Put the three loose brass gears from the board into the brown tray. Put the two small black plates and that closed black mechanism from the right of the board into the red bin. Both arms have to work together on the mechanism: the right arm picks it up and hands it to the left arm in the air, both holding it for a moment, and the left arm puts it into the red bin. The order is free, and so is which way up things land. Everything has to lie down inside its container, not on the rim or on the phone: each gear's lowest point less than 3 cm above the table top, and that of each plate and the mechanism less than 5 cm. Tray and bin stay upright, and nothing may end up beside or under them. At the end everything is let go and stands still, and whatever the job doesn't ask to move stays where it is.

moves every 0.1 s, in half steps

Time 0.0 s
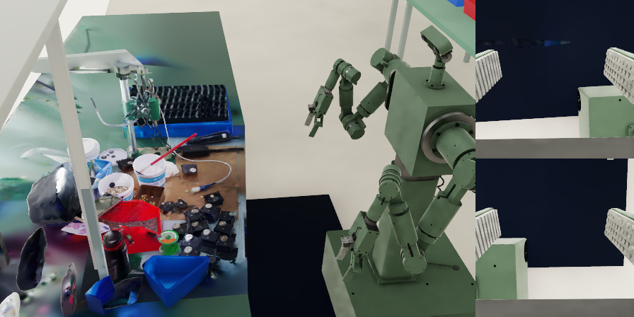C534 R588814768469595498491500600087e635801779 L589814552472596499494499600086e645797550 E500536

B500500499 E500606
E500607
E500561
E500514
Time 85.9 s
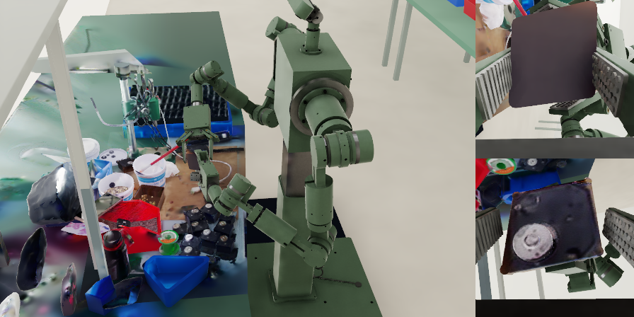C534 R472758627504549413599484496084e528757714 L471756631473516595502402518057e563767528 E500555

R498488522
R496476540 L505498484
R497468554e473500534 L509494467
R495468554e471500535 L492506451484498499500
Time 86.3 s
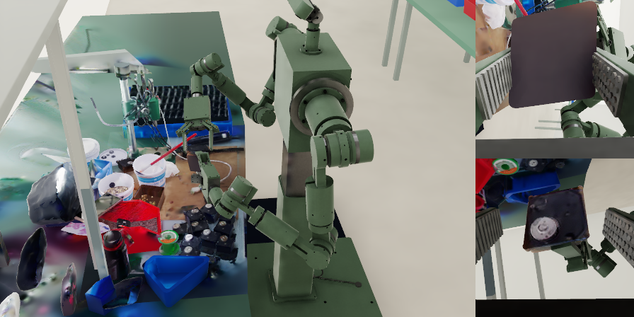C534 R471752637505549413599484496084e524757718 L471756626473519594501402520057e562766525 E500555

R495470554 L475518439468494497500
R494476540 L448528451454492500500
R496484526 L429540467442492499500
R499492512 L423538469440492498500
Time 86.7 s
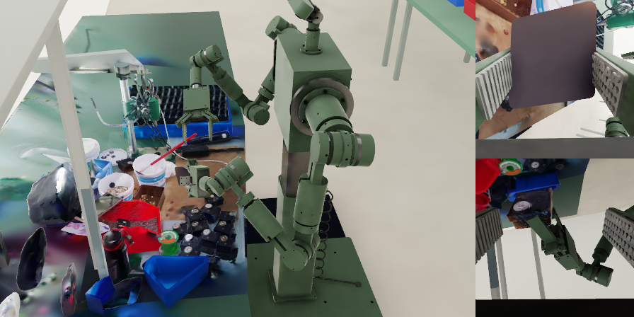C534 R471748644505549413599484496084e520757721 L460765615468554578496417556057e544759520 E500555

L421536470440492498500
L420536470440492498500
L420534470442492500500
L420536470440490498500
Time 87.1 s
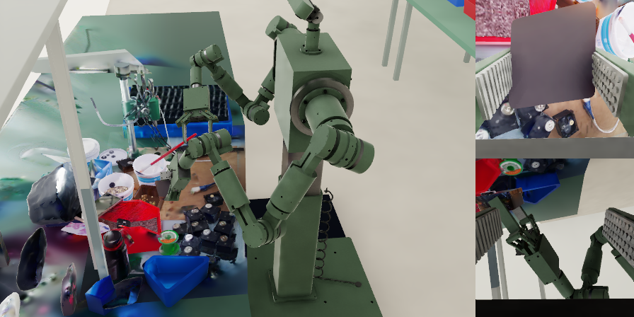C534 R471748644505549413599484496084e520757722 L443775608466584542489452587057e518744528 E500555

L422536470440490498500
L422540472442492498500
L424550475440492496500
L445574483460496498500e485470589
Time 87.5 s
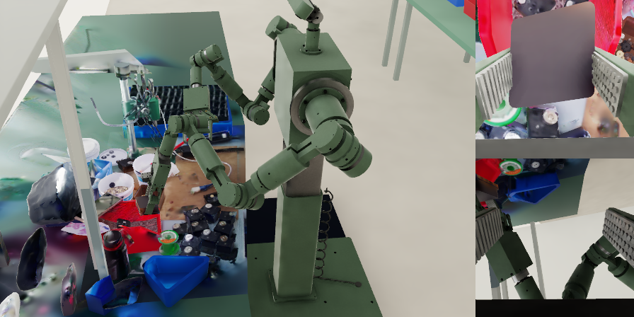C534 R471748644504549413599484496084e520757722 L426787601467594500483494598057e503728546 E500555

L465594493482498500500e516516560
L486598497492498499500
L498576500
L502558498
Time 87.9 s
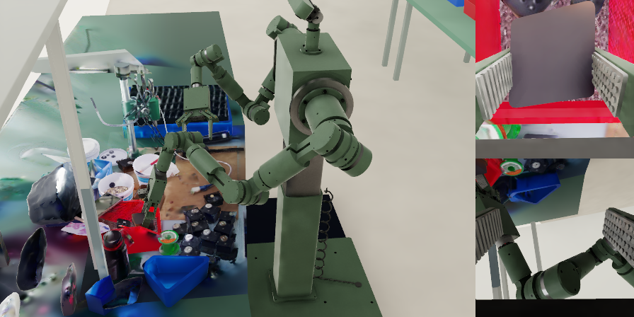C534 R471748644504549413599484496084e520757722 L423806601466594494482500598057e506732554 E500555

L502540498e520524520
L500520500e516518520
L506506505
hold
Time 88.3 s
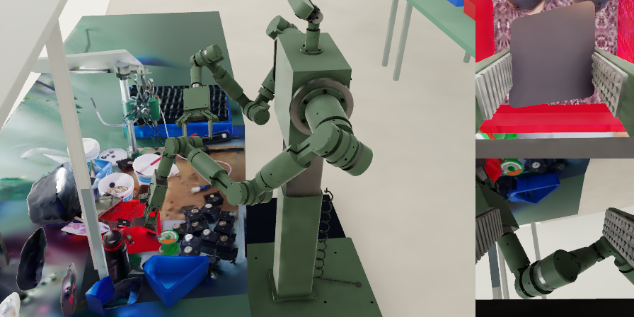C534 R471748644504549413599484496084e520757722 L423809601467594494482500598057e508735556 E500555

hold
hold
L500498500500500500518
L500498500500500500518
L500500500500500500515
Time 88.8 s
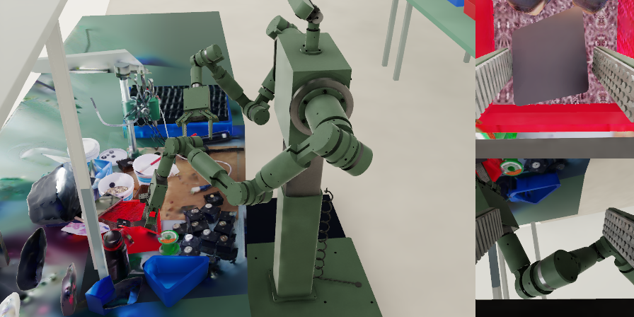C534 R471748644504549413599484496084e520757722 L423809601467594494482500598071e508735556 E500555

L500500500500500500505
hold
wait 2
L504486500
L508472501
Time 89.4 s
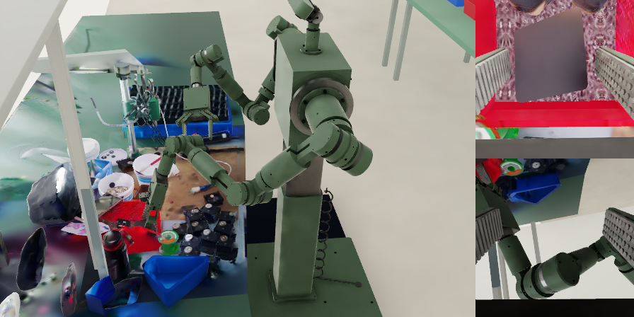C534 R471748644504549413599484496084e520757722 L424808601467594494482500598073e508735556 E500555

L514450501
L518432502500500502500
L512414499499500514500e514516503
L506400497496500522500e518522506
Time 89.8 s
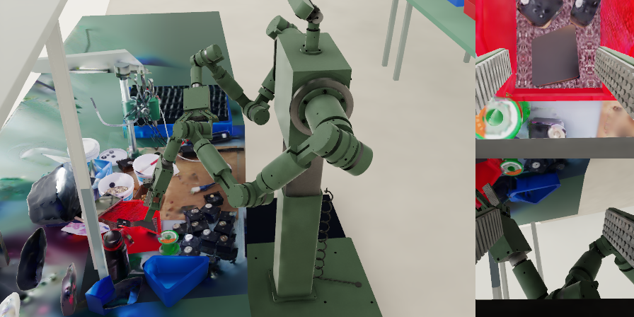C534 R471748644504549413599484496084e520757722 L427790601460591492482500598073e509736555 E500555

L506414501496502520500
L500426500498502518500
L500448498499500514500
L500466498499500510500e515512515
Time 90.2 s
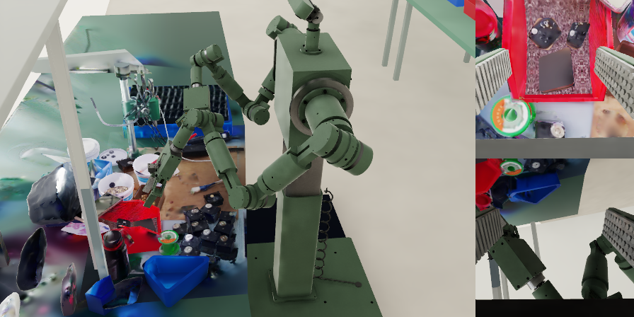C534 R471748644504549413599484496084e520757722 L427776600449586491483500598073e510738555 E500555

L500484498e514512517
hold
hold
hold
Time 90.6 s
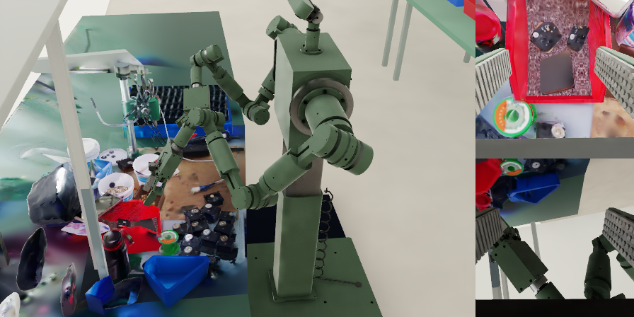C534 R471748644504549413599484496084e520757722 L427775600448585491483500598073e512739557 E500555

hold
hold
hold
hold
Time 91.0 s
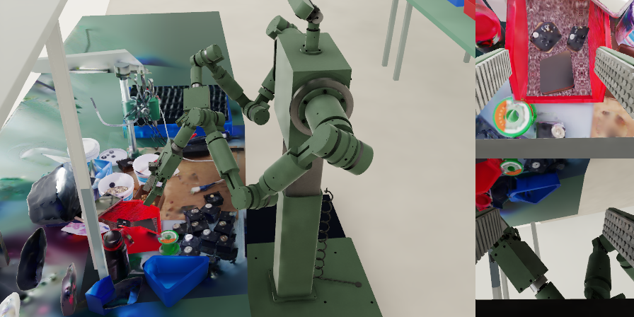C534 R471748644504549413599484496084e520757722 L427775600448585491483500599073e512739557 E500555

hold
hold
hold
hold
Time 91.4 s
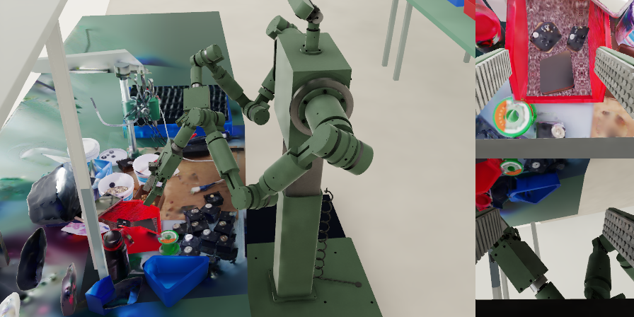C534 R471748644504549413599484496084e520757722 L427775600448585491483500599073e512739557 E500555

hold
hold
hold
hold
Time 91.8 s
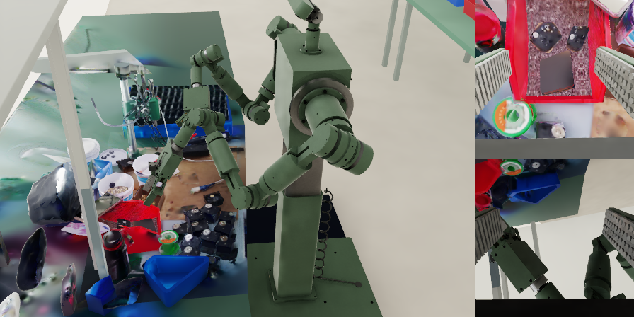C534 R471748644504549413599484496084e520757722 L427775600448585491483500599073e512739557 E500555

done
